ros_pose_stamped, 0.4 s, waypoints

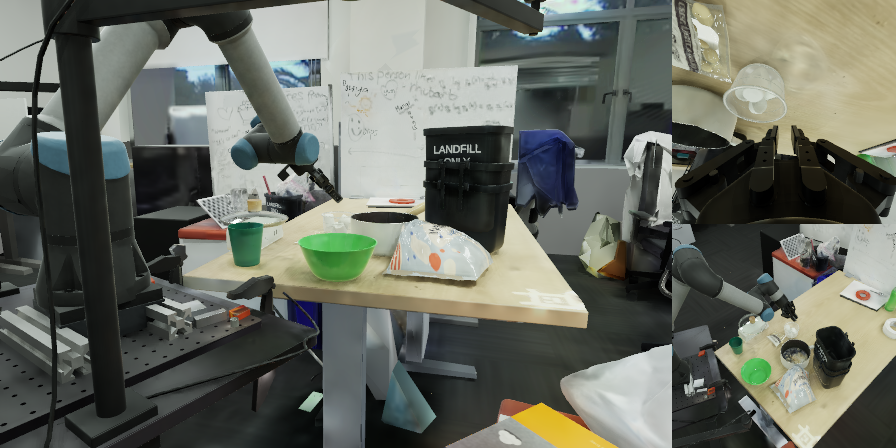R 689 183 106, 51 -44 -73, 62 79 -5, 18. Camera -204 -704 278, 70 69 -20, 70 -71 0
pose: {position: {x: 0.6891, y: 0.1826, z: 0.1062}, orientation: {x: 0.296, y: 0.883, z: -0.139, w: 0.337}}
gripper: {position: 0.0184}

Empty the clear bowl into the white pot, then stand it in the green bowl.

pose: {position: {x: 0.6845, y: 0.1816, z: 0.0642}, orientation: {x: 0.296, y: 0.883, z: -0.139, w: 0.338}}
gripper: {position: 0.0183}
